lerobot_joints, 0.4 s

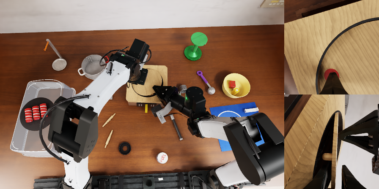R joints 18 100 27 52 -27 -104, 358 -45 102, 64 71 -30, 15 27 95, 18. L joints -27 119 95 -48 -4 -8, 421 37 93, 29 -10 -95, -34 -94 0, 0. Camera 67 26 796, 36 -1 -93, -4 -100 0
{"right_j1.pos": 18.5, "right_j2.pos": 99.9, "right_j3.pos": 26.5, "right_j4.pos": 52.5, "right_j5.pos": -27.4, "right_j6.pos": -104.1, "right_grip.pos": 19, "left_j1.pos": -27.3, "left_j2.pos": 118.8, "left_j3.pos": 95.1, "left_j4.pos": -48.2, "left_j5.pos": -3.6, "left_j6.pos": -8.2, "left_grip.pos": 0}

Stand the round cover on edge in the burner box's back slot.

{"right_j1.pos": 18.5, "right_j2.pos": 99.8, "right_j3.pos": 26.5, "right_j4.pos": 52.5, "right_j5.pos": -27.4, "right_j6.pos": -103.9, "right_grip.pos": 0, "left_j1.pos": -27.4, "left_j2.pos": 118.5, "left_j3.pos": 95.6, "left_j4.pos": -48.6, "left_j5.pos": -3.4, "left_j6.pos": -8.2, "left_grip.pos": 0}
